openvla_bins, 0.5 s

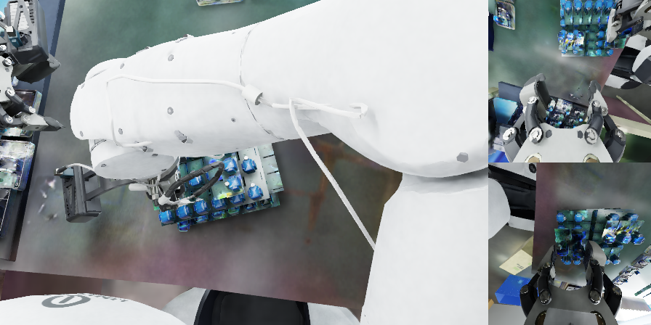R -106 31 701, 1 30 95, -23 -93 30, 55. L -262 -87 660, 58 11 80, 23 93 -30, 72. Camera 843, -17 -26 -95

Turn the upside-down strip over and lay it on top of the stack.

128 134 147 127 127 126 30 128 128 128 128 128 128 153
